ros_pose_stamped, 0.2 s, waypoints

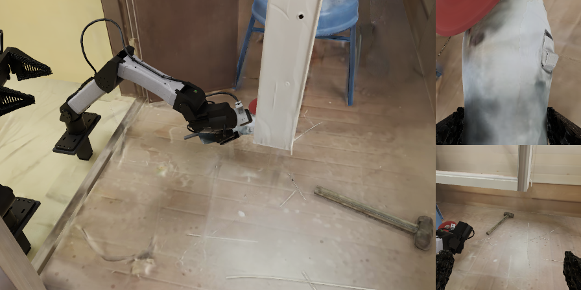R 245 -166 529, 97 22 -12, 22 -98 -2, 94. L 565 241 143, 43 70 -57, 48 -71 -51, 64. Camera 726 -698 956, -16 71 -69, 97 22 0
right_pose: {position: {x: 0.2447, y: -0.1658, z: 0.5286}, orientation: {x: -0.743, y: -0.075, z: -0.660, w: 0.082}}
right_gripper: {position: 0.0940}
left_pose: {position: {x: 0.5651, y: 0.2408, z: 0.1427}, orientation: {x: -0.873, y: -0.154, z: -0.305, w: 0.347}}
left_gripper: {position: 0.0638}

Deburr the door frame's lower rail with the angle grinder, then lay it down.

right_pose: {position: {x: 0.2447, y: -0.1658, z: 0.5286}, orientation: {x: -0.743, y: -0.074, z: -0.660, w: 0.081}}
left_pose: {position: {x: 0.5357, y: 0.2031, z: 0.1873}, orientation: {x: -0.851, y: -0.201, z: -0.358, w: 0.327}}
left_gripper: {position: 0.0224}
